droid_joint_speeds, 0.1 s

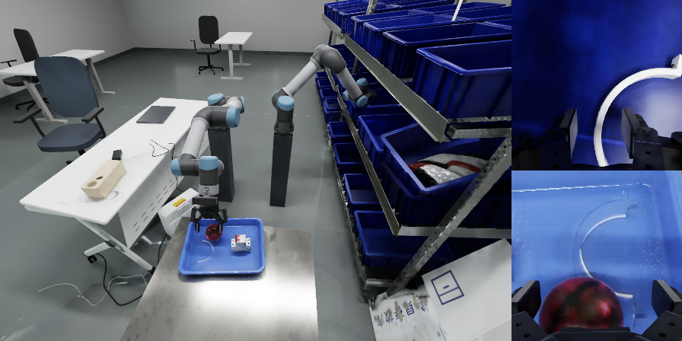R joints -175 -14 23 -130 -90 0, 999 -28 65, 52 5 -85, 9 -100 -1, 85. L joints -72 -45 92 -164 -94 8, -355 948 28, -9 46 -88, 99 17 -1, 35. Camera 1552 232 845, -78 -10 -62, -12 99 0

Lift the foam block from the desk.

[0.00, -0.45, 0.54, -0.08, 0.00, 0.00, 0.00, 0.04, -0.28, 0.35, -0.42, -0.08, 0.00, 0.58]
